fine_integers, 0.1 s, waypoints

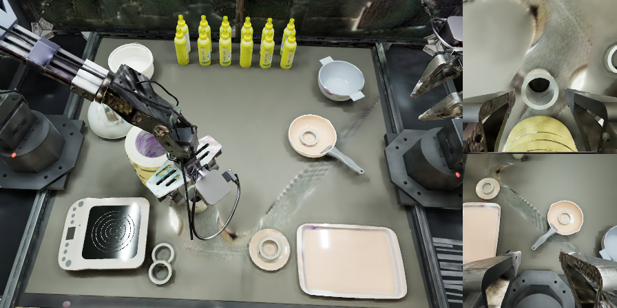R -3 -323 267, -2 51 -86, 100 4 0, 43. L -108 77 81, -16 -16 -97, -72 70 1, 54. Camera -368 2 730, 48 0 -88, 4 -100 2
-299,-32336,26743,-18810,-19542,-5120,4267,-10843,7682,8102,11395,-26938,1199,5390

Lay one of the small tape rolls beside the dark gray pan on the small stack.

-246,-32357,26717,-18892,-19407,-5169,4366,-18000,11393,12102,12812,-27395,1500,5535
